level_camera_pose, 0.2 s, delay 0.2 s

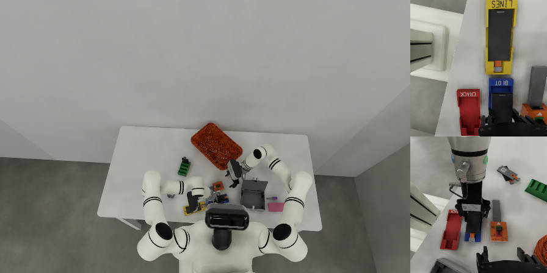R 120 1297 437, -40 91 -12, -29 0 96, 60. L 50 1363 348, 30 95 8, -27 0 96, 39. Camera 1405, -1 87 48, 100 1 0
R530824359460591488471500596060 L512841337530595508473500596039

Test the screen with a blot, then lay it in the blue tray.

R530824359459591488471500596061 L513842337530595508473500596029
